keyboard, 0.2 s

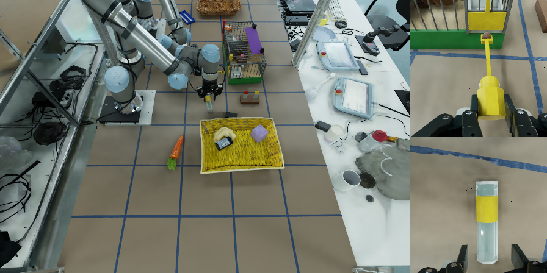R 24 906 764, 0 100 0, 99 0 15, 52. L 1 904 964, 72 70 2, 5 -2 -100, 30. Camera 979, 0 87 50, 100 0 0

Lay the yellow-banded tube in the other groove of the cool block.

R> f20 x1 L> x30
